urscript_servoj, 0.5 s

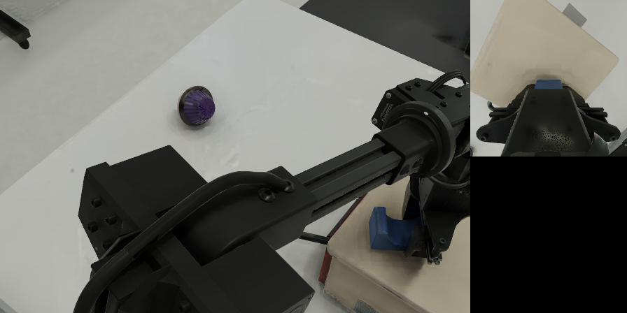R joints -11 17 1 1 71 43, 354 -69 131, 0 0 -100, -82 -58 0, 30. Camera 19 -123 619, 48 39 -79, 63 -77 0
servoj([-0.1872, 0.2954, 0.0140, 0.0140, 1.2381, 0.7472])
rq_move(108)

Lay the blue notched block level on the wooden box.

servoj([-0.1944, 0.3089, 0.0239, 0.0152, 1.2204, 0.7478])
rq_move(142)
